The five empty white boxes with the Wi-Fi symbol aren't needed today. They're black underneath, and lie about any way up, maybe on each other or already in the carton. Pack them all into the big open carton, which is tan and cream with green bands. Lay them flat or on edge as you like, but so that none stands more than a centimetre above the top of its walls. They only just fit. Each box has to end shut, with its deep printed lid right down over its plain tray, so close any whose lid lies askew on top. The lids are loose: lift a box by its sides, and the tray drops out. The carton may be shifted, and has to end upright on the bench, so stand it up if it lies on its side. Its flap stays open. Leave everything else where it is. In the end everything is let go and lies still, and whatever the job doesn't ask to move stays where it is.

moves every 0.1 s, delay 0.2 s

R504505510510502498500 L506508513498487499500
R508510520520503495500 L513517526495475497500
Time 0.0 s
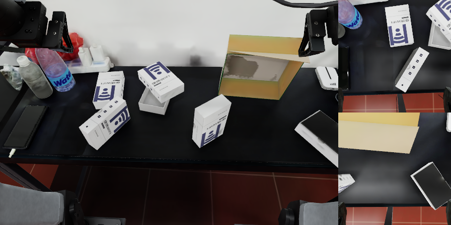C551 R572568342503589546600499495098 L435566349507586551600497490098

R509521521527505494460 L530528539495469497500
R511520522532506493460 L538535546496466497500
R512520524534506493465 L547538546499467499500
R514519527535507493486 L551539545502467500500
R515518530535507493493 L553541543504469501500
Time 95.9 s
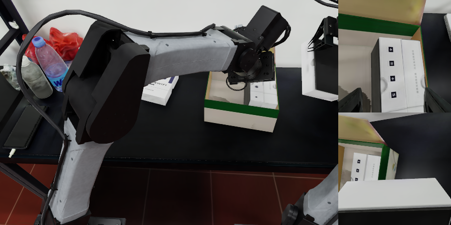C551 R592591372472586543593535492085 L553603374551565557586459470070

R495499507504508512490 L517441494504521469500
R498494505504505507490 L525453490505520471500
R500487506506503503490 L536471482506519473500
R500487505506502502490 L543481479507518474500
R500487504506501501490 L539499480504514482500
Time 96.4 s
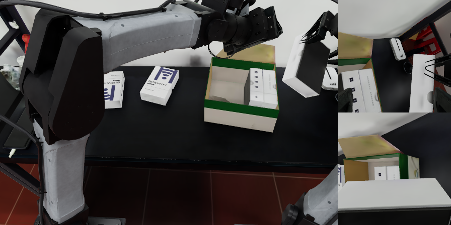C551 R589593376461579548582553478085 L555581377580539546559432456079

R500488503505501501490 L534516482501511490500
R500488503505501500490 L521518488499507496500
R500488503505501500490 L510511495500504497500
R500488503505501500490 L504503498500503497500
R500488503505501500490 L502501499501503498500
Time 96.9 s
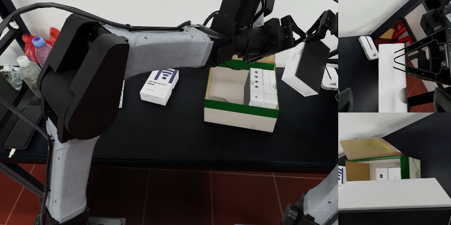C551 R589593376461578549581554478085 L567583372590525536542426448079

R500488503505501500490 L501503498
R500489502504501500490 L501504499
R499490501504501500490 L501504499
R499492500 L501504499
R499494499 L501504499
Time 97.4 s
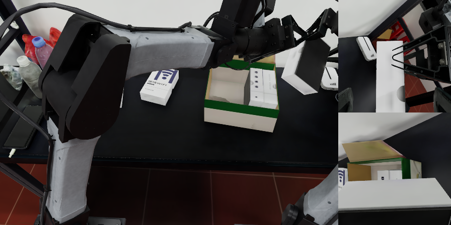C551 R589592377461577551581555479085 L567582372590523536540425447079

R500495500 L501504499
R500496499 L501504499
R500496499 L500505500
R500496499 L500506501
R500496499 L500504501
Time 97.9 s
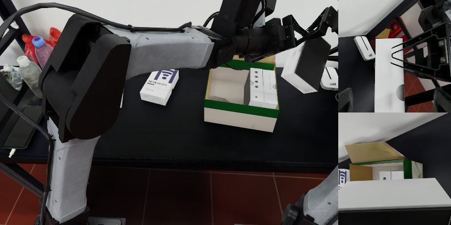C551 R589591377461576552581555479085 L568582371591522534539425446079

R500496499 L500502501
R500496499
R500497500
hold
hold
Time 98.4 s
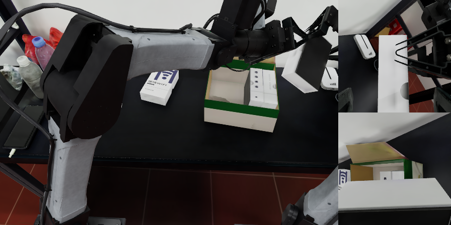C551 R589590377462576553581555479085 L568583371591523533538425446079

hold
L505505500500497499500
L510510499501495499500
L515511499501495499500
L520509495500496498500
L518504496500497498500
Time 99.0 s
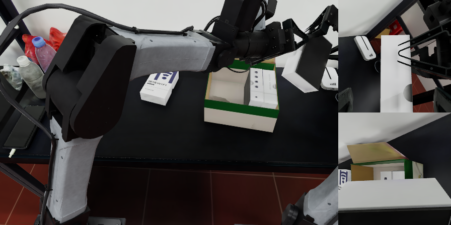C551 R589590377462576553581555479085 L569584371591522535539426446079

L514496499500498497500
L508489502501497497500
L504484503501497496500
L503484503501498497460
L503485502501498497460
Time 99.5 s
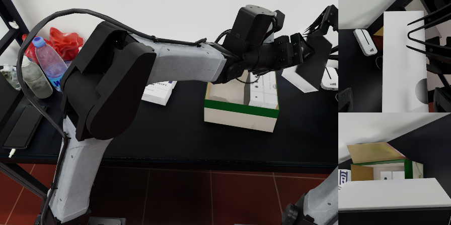C551 R589590377462576553581555479085 L574590369591524535540426446079

L503486501501498497460
L500492503500497499460
L499493504500497499464
L499493504500497499465
L499493504500497499465
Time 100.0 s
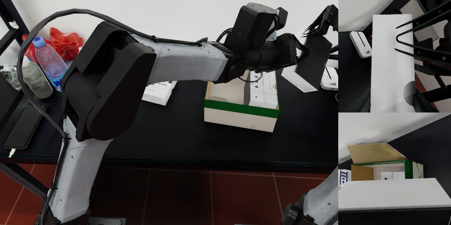C551 R589590377462576553581555480085 L575589368592522534538425445036

R500500499500500500514 L499493504500497499490
R500501499499500500514 L499493504500497499490
R500501499499500500513 L499493504500497499490
L500493503
L501493501
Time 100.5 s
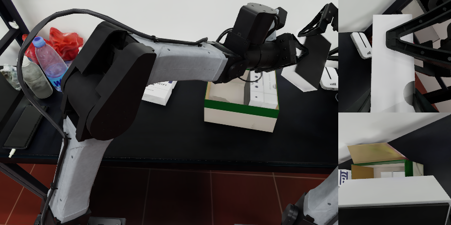C551 R589590377462575553581555480097 L575589369591522535539426446036

L501492500
R501491487497498501500 L501493499
R502481474495496502500 L501494499
R508473467495496500500 L501494499
R511475464495497499500 L501494499
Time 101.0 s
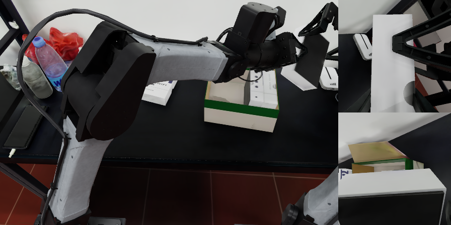C551 R589588375461576553581555480097 L575588370590522537540425447036

R503479464494497492500 L501493499
R494481464494497486500 L501493499
R478483464496497479500 L501494499
R466480465500496475500 L501494499
R459493469501495476500 L474500499496497511490
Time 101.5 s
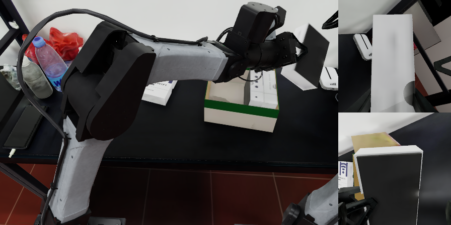C551 R593576365468580551585548479097 L575588370590522537540425447036

R466505478502497478500 L448506499492494523490
R480519487499499485500 L423495501492491529490
R488525493497499490500 L406477507495488529490
R499519500498501493500 L401472511498487528490
R503512502499501495500 L403478512498488530490
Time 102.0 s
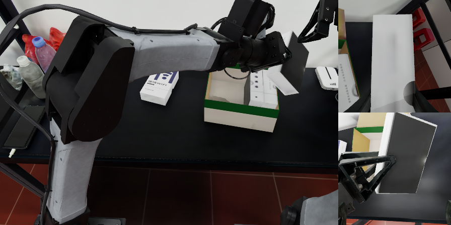C551 R574572351482585550596527489097 L562590370582541540557431455036

R505505503501502496500 L415489511499489531490
R504503503501501497500 L423498510499489533490
R504504502500501497500 L447510505499489531490
R503504502 L467517502499490528490
R503504501 L496534498499491527490
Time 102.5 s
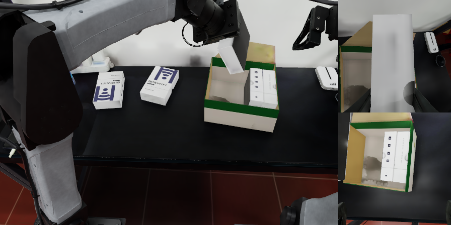C551 R574575351484586549596524489097 L532579379557563553582453468036

R503504502 L518551493497493527490
R503504502 L531551487496497521490
R503504502 L531540486497499514490
R503504502 L512519492499498508490
R503504502 L500502498501497504490
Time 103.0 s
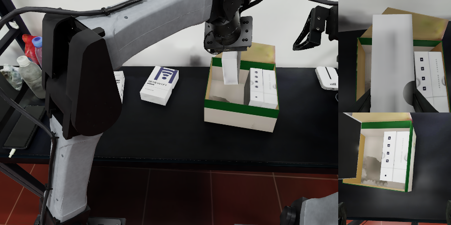C551 R574575351484586549596524488097 L538591378534576555594478473036

R502504501 L493496501501497502490
R501504501 L493497501500497502490
R500503500 L493499500500498502490
L493499499
L494501499
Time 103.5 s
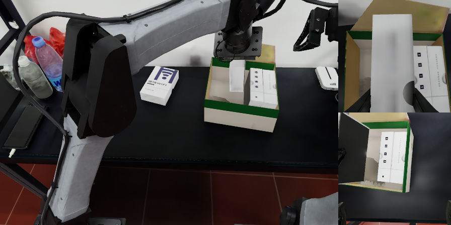C551 R575576352486586549597522488097 L541594376531577556594481473036

L494501499
L494501499
L494501499
L494501499
L494501499
L495501499
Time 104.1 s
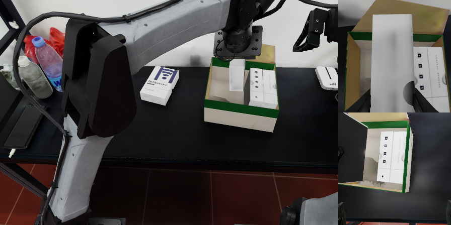C551 R575576352487586548597522488097 L541593377531577556595481473036

L496501499
L497500499
L498500499
L498500499
hold
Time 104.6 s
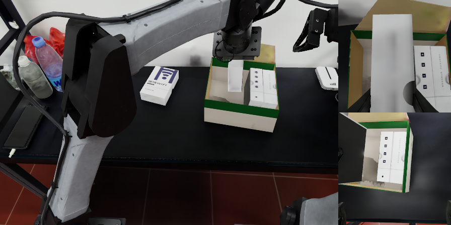C551 R575576352487586549597522488097 L540594376529577556595483474036

hold
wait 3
L499497500
L500496500
L500495500
L509505505502499497490
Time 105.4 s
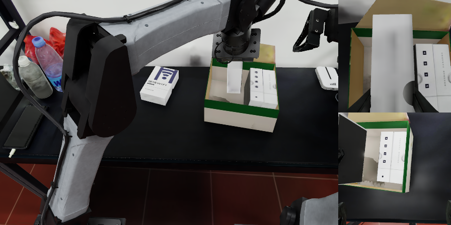C551 R575576352487586549597522488097 L539595376529578556595483474036

L519514509505498494490
L521529509505498493490
L521540509504499493490
L519544504503500494490
L519542502502501494490
L519534500502501496490
L519529499501501497490
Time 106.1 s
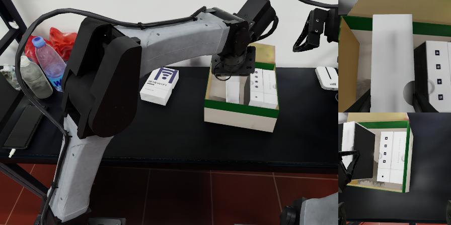C551 R575576352487586549597522488097 L541609378528577557596481477036

L523517500501501496490
L525510499501501496490
L522507499501501497490
L521504500501501497490
L517502501
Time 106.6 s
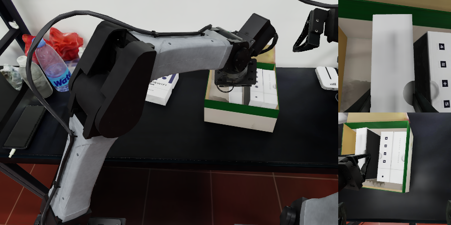C551 R575576352487586549597522488097 L544616377530576557595479477036

L513502502
L512503502501501499514
L512503501501502499508
L512503501501502499507
L510506500
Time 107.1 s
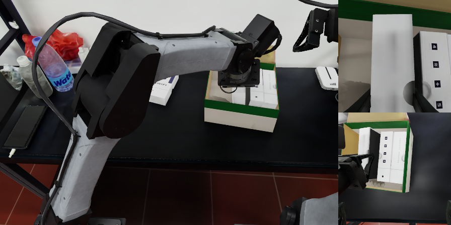C551 R575576352487586549597522488097 L546616377531576558595478477036

L510507499
L509507499
L509507499
L502492500
L495476501501503501500
L487469506506505499500
L483462510511507495500
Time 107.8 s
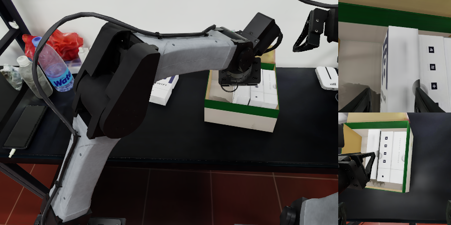C551 R575576352487586549597522488097 L546615377532575558595478477043

L463463514517507493540
L451468517521507492540
L441478516524508493536
L440482515526509493515
L439487513528509495508
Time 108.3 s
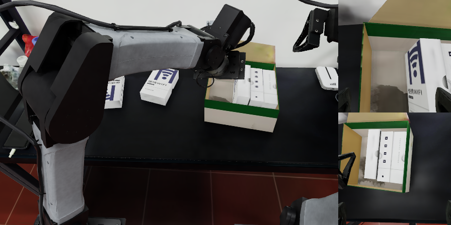C551 R575576352487586549597522488097 L529608379534567566594480472086

L439489512530509496500
L443493511531508498500
L447495510531507499500
L458499509529506501500
L466503507527506502500
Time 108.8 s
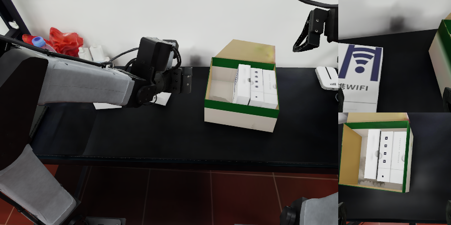C551 R575576352487586549597522488097 L495614380534550580594488468097

L481508504519505503500
L491518500510505504500
L502510500506505502500
L506501502505505500500
L506496503504504499500
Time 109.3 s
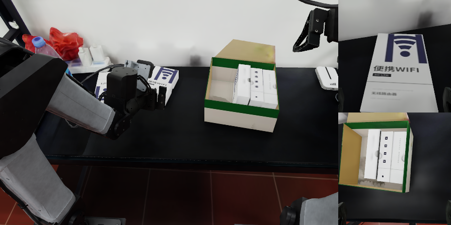C551 R575576352487586549597522488097 L480623379530538587595498468097

L506498502503504500500
L506500501502504500500
L506501501502504500500
L506501501501504500500
L506502501501504500500
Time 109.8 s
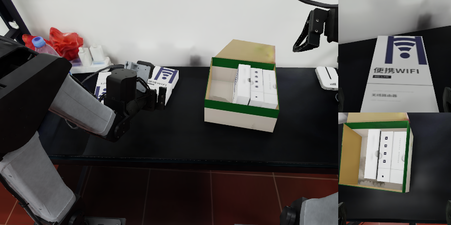C551 R575576352487586549597522488097 L480622380531535588594499467097

L505502501501504500500
L505503501501504500500
L505502501501504500500
L506503500501504500500
L506503500501504500500
L506503500500504500500
L506503500500504500500
L506504500500504500500
L506504500500504500500
L506503500500504500500
L506504500500504500500
L506504500500504500500
L506504500500504500500
L506504500500504500500
L506504500500504500500
L505503500500504500500
L504500501501503500500
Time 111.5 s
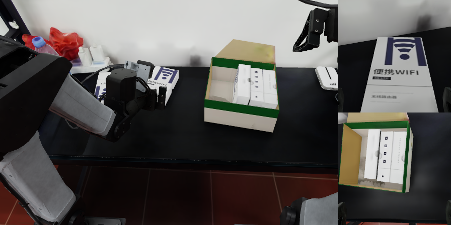C551 R575576352487586549597522488097 L480623380532535588594499466097

L502498501
L501498501
hold
hold
hold
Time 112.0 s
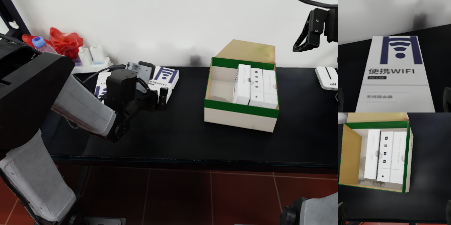C551 R575576352487586549597522488097 L481623380534535587593499464097

hold
L503501509503500499500
L506503518506500498500
L507512520505499499500
L506514520505499499500
